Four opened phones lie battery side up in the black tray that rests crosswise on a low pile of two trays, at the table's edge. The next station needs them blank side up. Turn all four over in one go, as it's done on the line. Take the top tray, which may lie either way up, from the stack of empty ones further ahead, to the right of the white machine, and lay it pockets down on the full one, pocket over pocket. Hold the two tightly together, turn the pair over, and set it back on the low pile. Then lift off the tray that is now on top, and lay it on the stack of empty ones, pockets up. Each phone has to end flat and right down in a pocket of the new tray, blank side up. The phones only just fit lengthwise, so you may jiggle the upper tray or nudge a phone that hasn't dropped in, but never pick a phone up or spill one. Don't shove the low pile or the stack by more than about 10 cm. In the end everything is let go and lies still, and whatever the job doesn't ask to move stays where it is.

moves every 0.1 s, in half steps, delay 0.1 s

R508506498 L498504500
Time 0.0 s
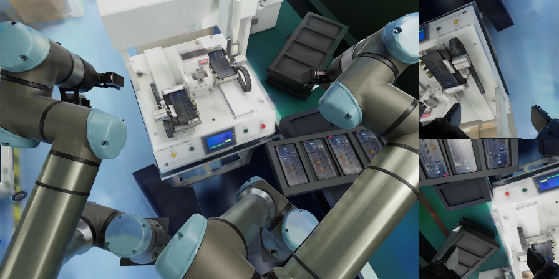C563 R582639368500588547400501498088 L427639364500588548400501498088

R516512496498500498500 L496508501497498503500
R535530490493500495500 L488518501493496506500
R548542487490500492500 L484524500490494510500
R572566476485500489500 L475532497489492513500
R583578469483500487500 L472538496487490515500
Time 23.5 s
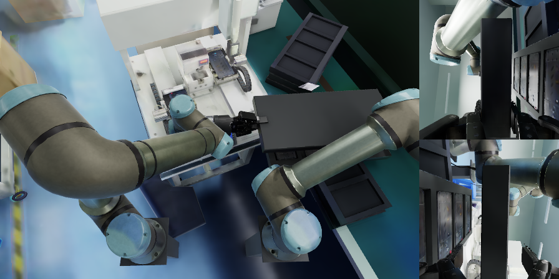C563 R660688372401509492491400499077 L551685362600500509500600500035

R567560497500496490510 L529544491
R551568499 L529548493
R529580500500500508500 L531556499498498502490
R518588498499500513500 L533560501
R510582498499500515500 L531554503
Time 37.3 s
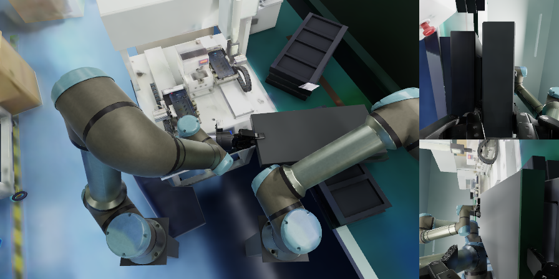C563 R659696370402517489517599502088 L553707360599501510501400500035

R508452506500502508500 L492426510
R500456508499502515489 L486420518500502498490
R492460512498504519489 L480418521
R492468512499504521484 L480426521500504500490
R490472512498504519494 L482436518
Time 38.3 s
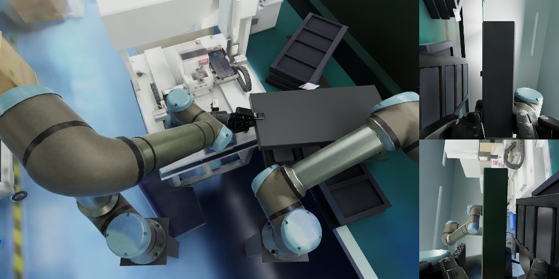C563 R659683373400500492500600500071 L548683365600501508501400500035

hold
R490500500
R480500500 L502500500
R459502501500500500489
R447500502500498500489 L500500500
R451500501500498500486
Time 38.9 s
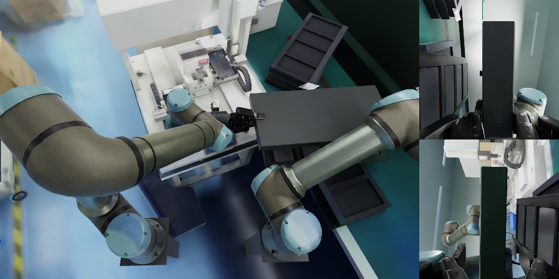C563 R655684373400500492500600500066 L549683365600500508500400500035

R465500500
R484500500500500500460
R492498500500500500460
R498498500500500500460
R498498500500500500460
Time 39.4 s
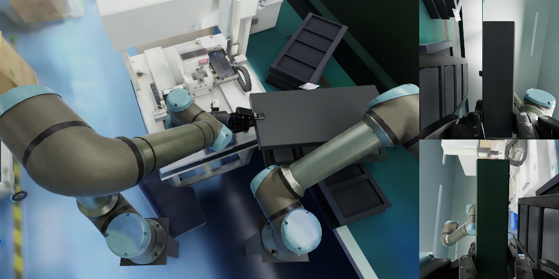C563 R649684373400500491500600500038 L548683365600500508500400500035

R498498500500500500466
R498498500500500500466
R498498500491500498466 L500500500489502498490
R498498500481500498490 L502500500481502498490
R500500502456500496490 L502500500454500496490
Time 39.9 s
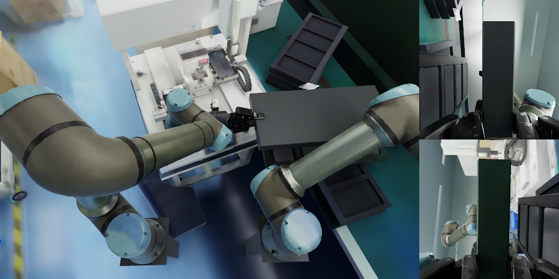C563 R649684373400500491500600497035 L548683365600500508500400503035

R500500502435500494490 L502500500435500494490
R500500500408500492490 L502498500408500492490
R500500500398500492490 L500498500397500490490
R500500500388500492490 L500500500390500492490
R500500500388500492490 L500500500387500490490
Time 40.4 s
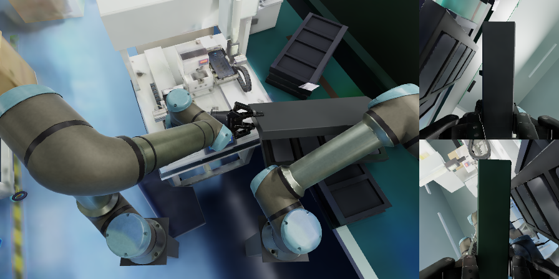C563 R649684373400500491505580441035 L548682365600500508495420560035

R500502500387500490490 L502500500387500490490
R500502500387502490490 L502500500387500490490
R500502500387502490490 L502502500387500490490
R500498500387502490490 L500500500387500490490
R500498500387500490490 L500500498387500490490
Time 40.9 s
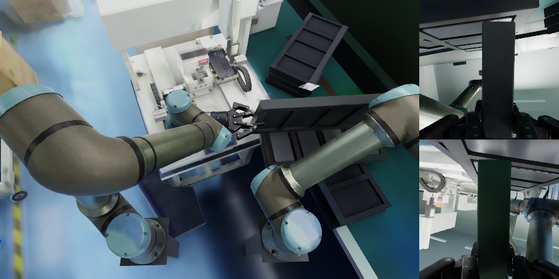C563 R649684373400499492508504400035 L548682365600499508492496600035

R500498500389500490490 L502500498388500492490
R500500500390500492490 L502500498387500490490
R500500500390500492490 L502500500387500490490
R500500500387500490490 L500498500389500490490
R500500500387500490490 L500500500389500490490
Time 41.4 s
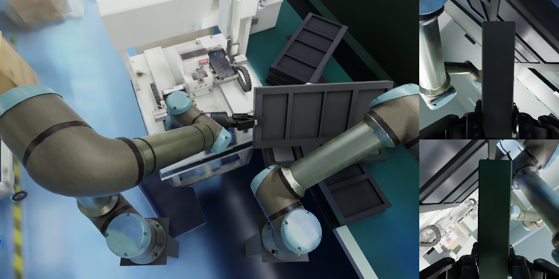C563 R649684373400499492506426433035 L548683365600500509494575566035

R500500500400500492490 L500498500400500492490
R500500500412500493490 L500498500412500493490
R500500500439500495490 L500498498439500495490
R500500500458500497490 L500500500458500497490
R500500500483500498518 L500500500483500498490
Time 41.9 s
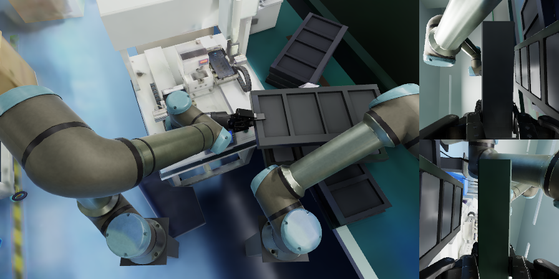C563 R649684373400499493501400495035 L548682365600500509499600505035

R502500500494500499518 L500500500494500499490
R523500501500500500535
R544500503500500500530
R561502505500500500531
R560502503500500500519
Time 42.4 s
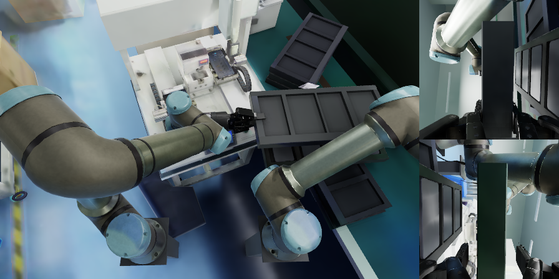C563 R653683374400500493500400500067 L548682365600500509500600500035

R546504502500500500518
R533504501500500500508
R514504499500500500505
R508502498
hold
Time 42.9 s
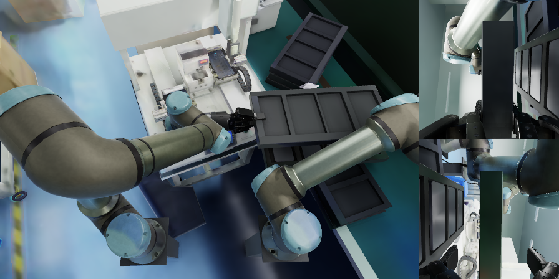C563 R661684375400500493500400500088 L548682365600500509500600500035

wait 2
L506502509500498500490
L512502518500494500490
L526506541500486500490
L536510560500480500490
L553516589500470500490
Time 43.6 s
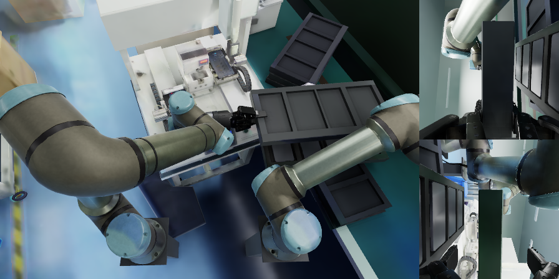C563 R661684374400500493500400500088 L551683369599500514500600500035

L564518602500464500490
L571518617500460500490
L574518619500458498490
L575520623500458498490
L574522621500458500490
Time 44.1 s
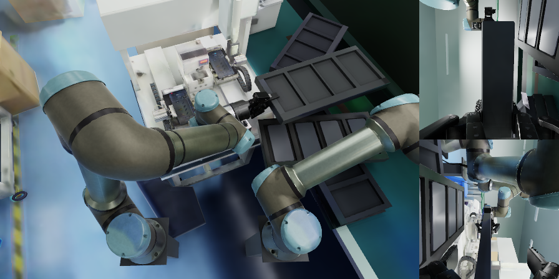C563 R661684374400500493500400500088 L565687393591500542500600500035

L572522621500458500490
L572522619500458500490
L572522619500458500490
L574522621500458500490
L571524615500460500490
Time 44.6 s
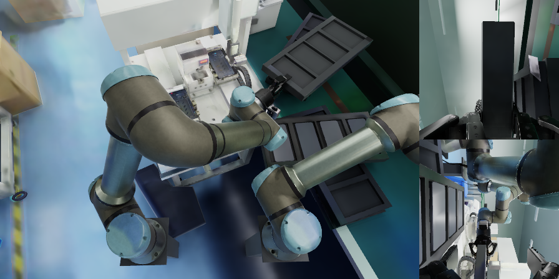C563 R661684374400500493500400500088 L582691420572500569501600500035

L568528610500460500490
L550540585498470502490
L536552562498478502490
L517564529497490503490
L509566512495496503490
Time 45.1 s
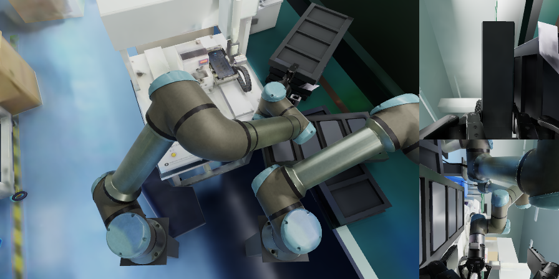C563 R661684374400500493500400500088 L593699440553501585500600499035

L502558502489500507490
L502546502486500509490
L500528502486500509490
L498524500487500507490
L498518500493500504520
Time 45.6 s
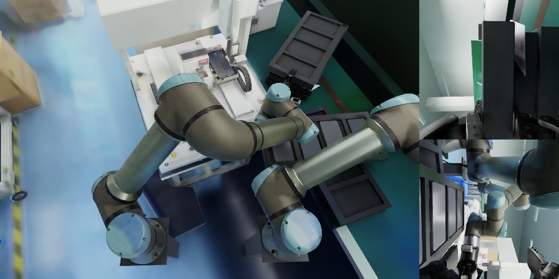C563 R661684374400500493500400500088 L594708441552510585495599491036

L498516500497500503520
L490514490498500502524
L481512480498500502521
L474500467500500500509
L474486465
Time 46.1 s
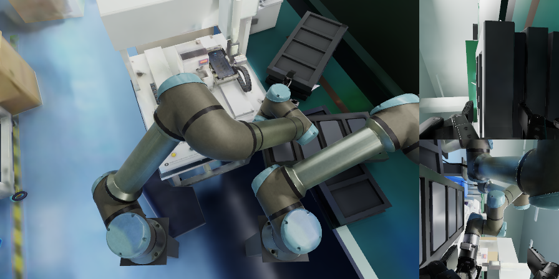C563 R661684374400500493500400500088 L592711439552514585493599488060

L480464476
L490446490
L506450509
L515462521
L522484536
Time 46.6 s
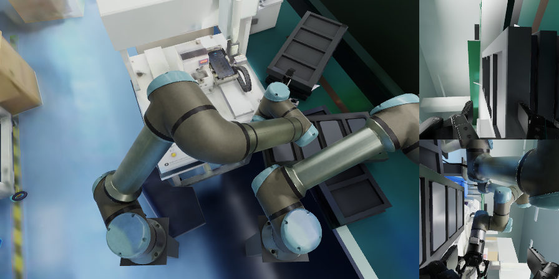C563 R661684374400500493500400500088 L590703435552513585493599489060

L524498542
L526504543
L526504543
L510490516498500500507
L494474491498500500507
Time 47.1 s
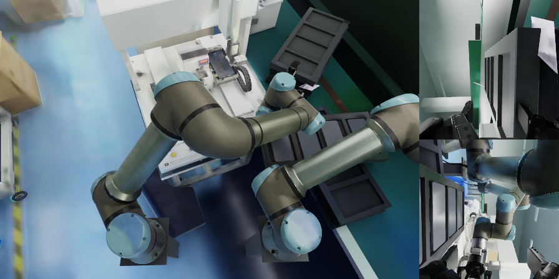C563 R661684374400500493500400500088 L595701444552513585493599489060

L471454455500500500518
L463440443500500500511
L460442439500500500518
L466448448500500500508
L478468464500500500510
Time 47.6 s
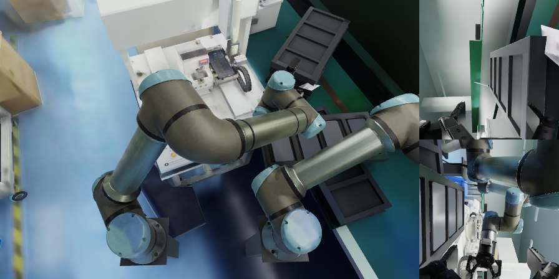C563 R661684374400500493500400500088 L589690434552514585493599488082

L486476476
L493492489
L497496495
hold
hold
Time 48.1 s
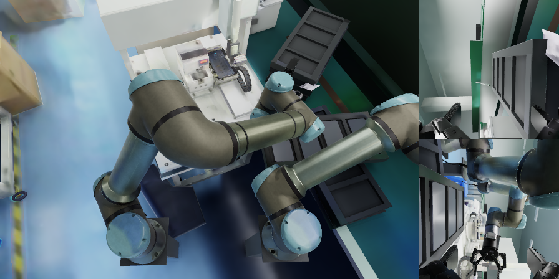C563 R661684374400500493500400500088 L586687430552514585493599488088

hold
hold
hold
hold
hold
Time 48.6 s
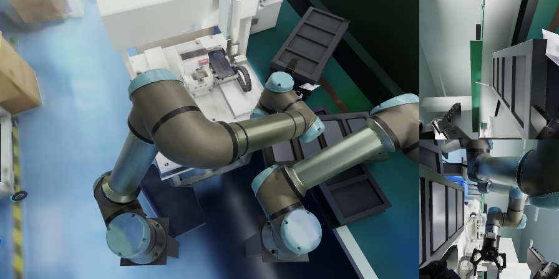C563 R661684374400500493500400500088 L586687430552514585493599488088

hold
hold
hold
hold
hold
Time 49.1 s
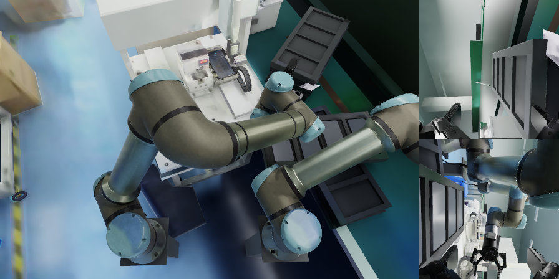C563 R661684374400500493500400500088 L586687430552514585493599488088

hold
hold
hold
hold
hold
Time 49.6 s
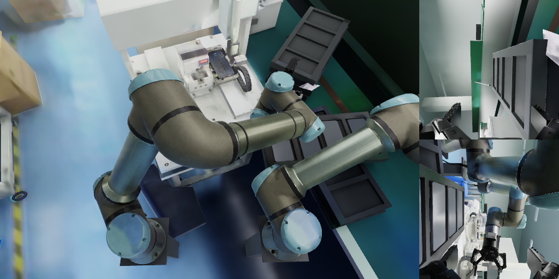C563 R661684374400500493500400500088 L586687430552514585493599488088

done
